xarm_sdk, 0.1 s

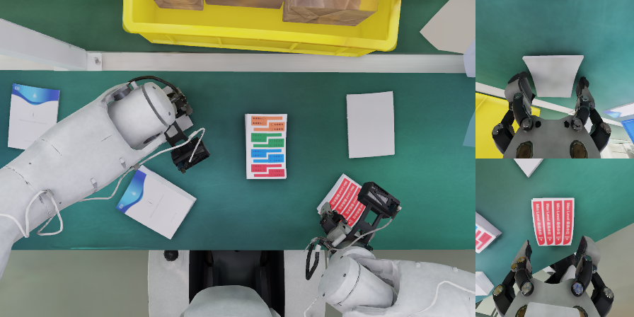R 216 -224 58, 22 -16 -96, -58 -82 0, 89. L 434 152 9, 0 -1 -100, -51 86 -1, 86. Camera 452 1 876, -13 0 -99, 0 -100 0
right.set_servo_cartesian([216.0, -223.9, 58.2, 179.9, -16.0, -35.2])
right.set_gripper_position(629)
left.set_servo_cartesian([434.3, 151.7, 8.7, -179.7, -0.5, -149.0])
left.set_gripper_position(606)

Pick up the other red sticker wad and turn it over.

right.set_servo_cartesian([216.8, -222.7, 65.0, 180.0, -16.1, -34.8])
right.set_gripper_position(638)
left.set_servo_cartesian([437.2, 154.7, 8.7, -179.8, 0.2, -149.0])
left.set_gripper_position(338)
